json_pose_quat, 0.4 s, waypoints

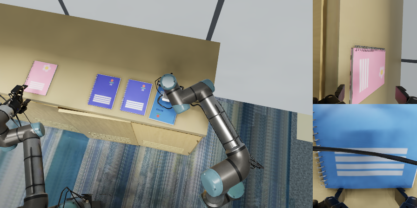R 587 -185 406, 31 -14 -94, 40 92 0, 88. L 636 601 468, 77 -28 -57, 54 -19 82, 88. Camera 6 -21 1753, 34 -5 -94, -14 -99 0
{"right": {"position": [0.587, -0.185, 0.406], "rotation": [0.168, 0.202, 0.964, -0.037], "gripper": 0.088}, "left": {"position": [0.636, 0.601, 0.468], "rotation": [0.379, 0.725, 0.509, 0.266], "gripper": 0.088}}

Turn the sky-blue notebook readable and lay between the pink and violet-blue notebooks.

{"right": {"position": [0.554, -0.166, 0.408], "rotation": [0.170, 0.208, 0.963, -0.036]}, "left": {"position": [0.636, 0.600, 0.469], "rotation": [0.377, 0.727, 0.509, 0.265]}}
